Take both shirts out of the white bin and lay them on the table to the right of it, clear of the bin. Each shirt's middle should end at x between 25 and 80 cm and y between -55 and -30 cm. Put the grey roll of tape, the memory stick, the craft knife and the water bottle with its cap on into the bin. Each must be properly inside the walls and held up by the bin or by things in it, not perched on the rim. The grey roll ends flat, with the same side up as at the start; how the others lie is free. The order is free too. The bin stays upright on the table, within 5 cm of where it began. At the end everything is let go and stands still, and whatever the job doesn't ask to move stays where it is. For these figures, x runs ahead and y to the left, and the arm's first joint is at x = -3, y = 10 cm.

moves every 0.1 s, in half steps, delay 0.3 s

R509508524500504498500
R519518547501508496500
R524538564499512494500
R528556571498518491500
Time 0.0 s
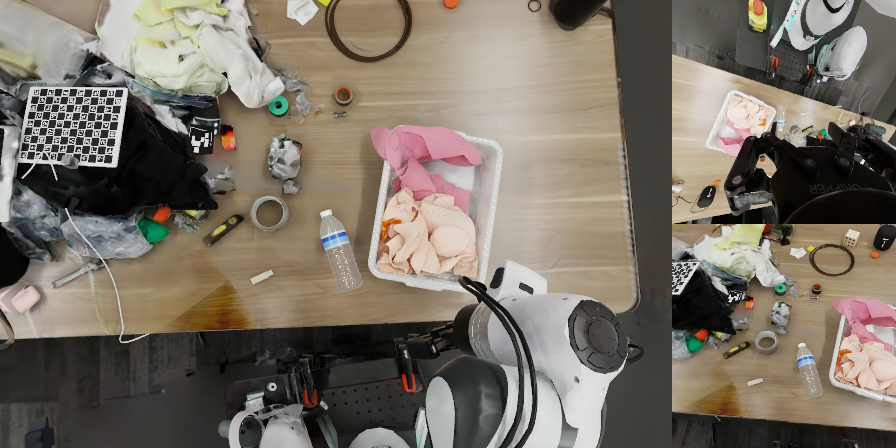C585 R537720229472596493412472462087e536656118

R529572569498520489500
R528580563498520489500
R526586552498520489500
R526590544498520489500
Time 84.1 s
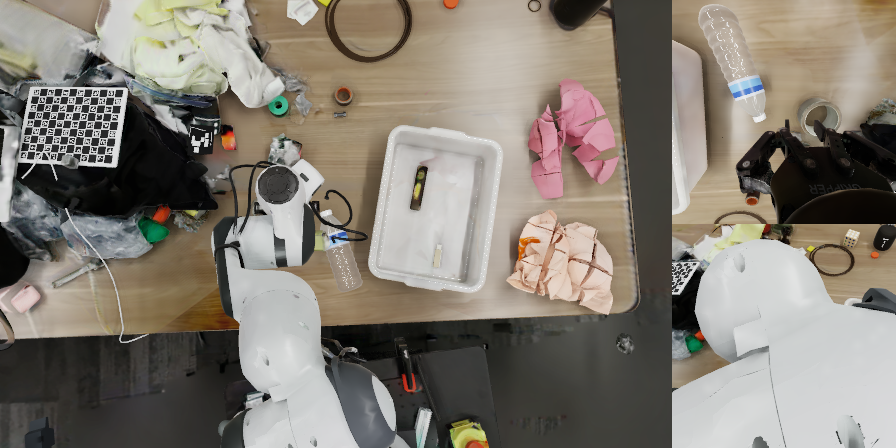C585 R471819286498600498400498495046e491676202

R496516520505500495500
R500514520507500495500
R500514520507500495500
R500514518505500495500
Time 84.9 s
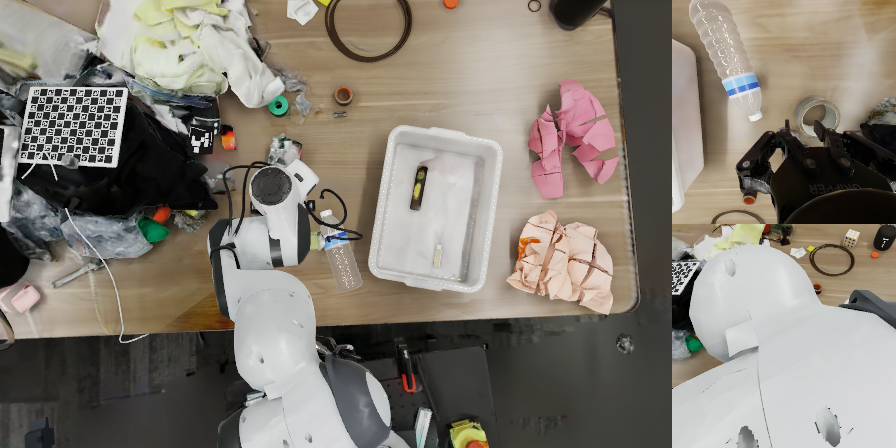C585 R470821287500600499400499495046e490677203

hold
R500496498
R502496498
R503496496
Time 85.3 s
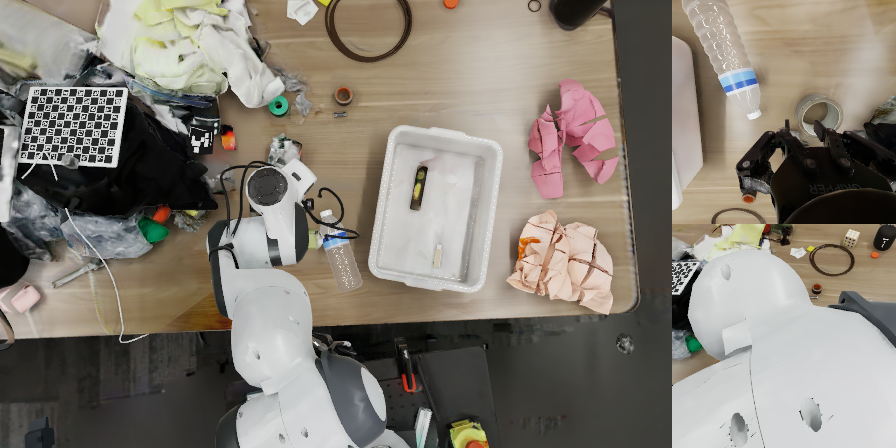C585 R469822288501600501400501495046e489679204

R503496496
R503496496
R503496496
R503496496
R503496496
R503496496
R503496496
R503496496
R503496496
R501498496
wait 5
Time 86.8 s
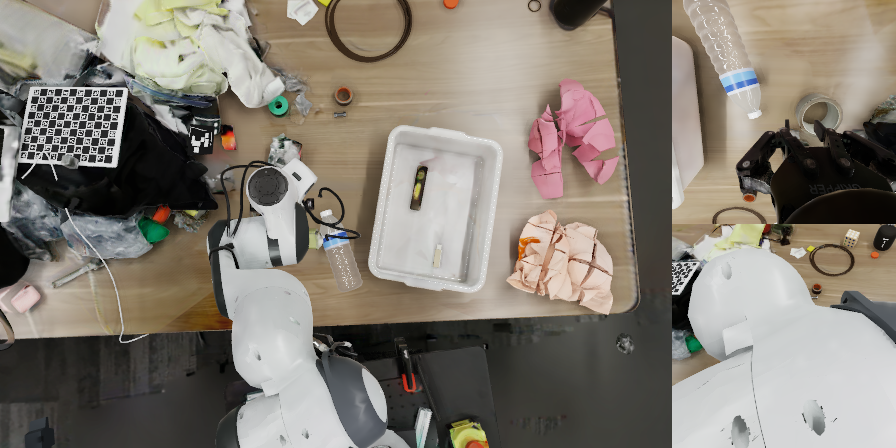C585 R470822288500600501400500495046e489678203

hold
R496520499
R495538497
R493550496
R494546501
R494548507
R494546511
R493544513
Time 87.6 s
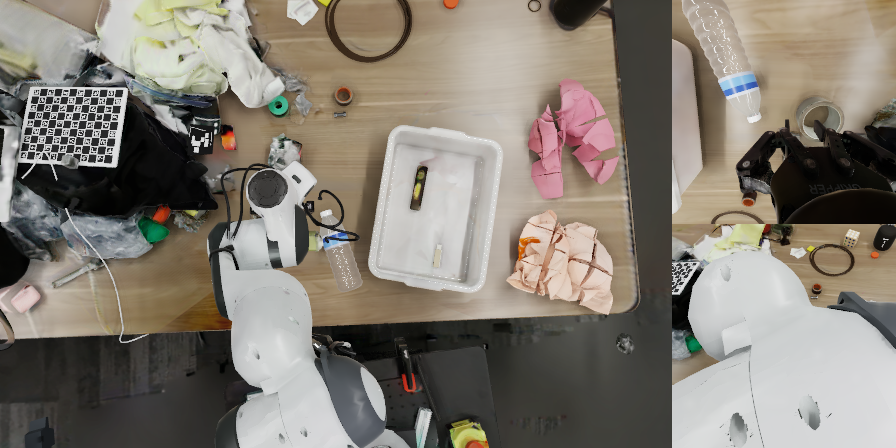C585 R469825286501600500400501494046e488679204

R493542515
R492540517
R490538518
R490538520
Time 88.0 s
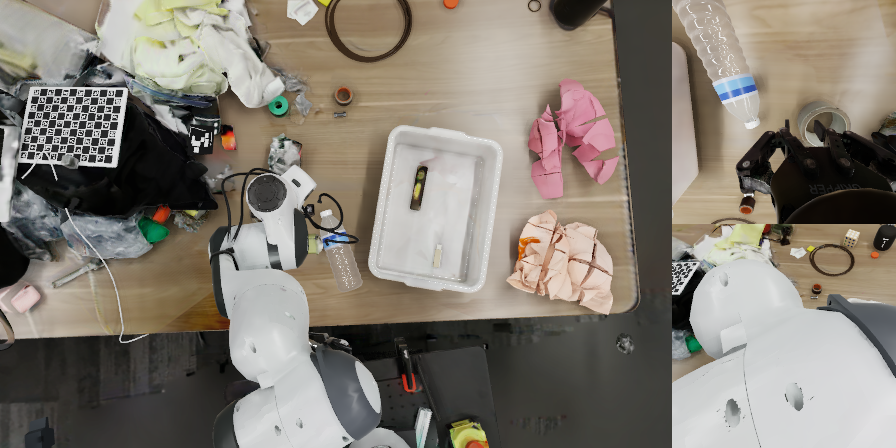C585 R470829285502600500400502494046e487682205

R490536520
R490530520
R490526518
R488522518501502506500
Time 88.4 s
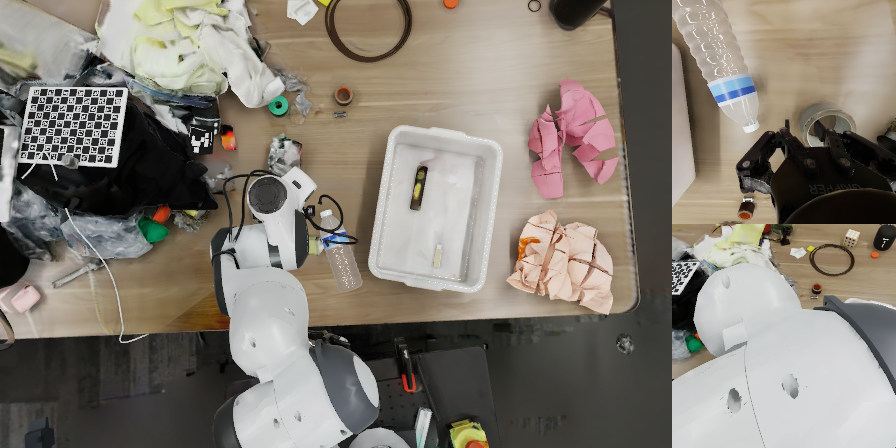C585 R470832285503600500400503493046e487683206

R488518518501502506500
R488518518501502506500
R489518516
R491518514
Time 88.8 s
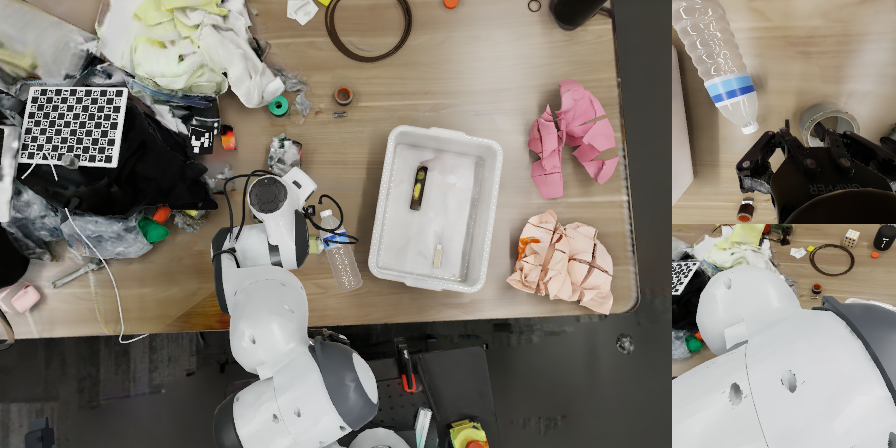C585 R470833286503600500400503494046e487684207

R496514511
R497508505
R500502502
R498498500
